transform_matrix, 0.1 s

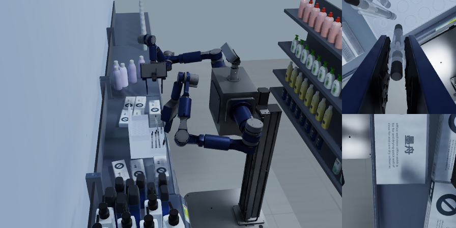R 410 -211 178, 0 26 -97, 100 0 0, 80. L 366 141 155, 20 2 -98, -49 -86 -13, 9. Camera 490 1562 1227, -8 -82 -56, -99 10 0
right matrix: 0.003 1.000 -0.001 0.410 0.966 -0.002 0.260 -0.211 0.260 -0.002 -0.966 0.178; gripper: 0.080
left matrix: 0.845 -0.494 0.205 0.366 -0.509 -0.861 0.025 0.141 0.164 -0.125 -0.978 0.155; gripper: 0.009

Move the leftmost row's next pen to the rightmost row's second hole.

right matrix: 0.002 1.000 -0.001 0.410 0.966 -0.002 0.260 -0.211 0.260 -0.001 -0.966 0.178; gripper: 0.079
left matrix: 0.845 -0.494 0.205 0.366 -0.509 -0.861 0.025 0.142 0.164 -0.125 -0.978 0.155; gripper: 0.024
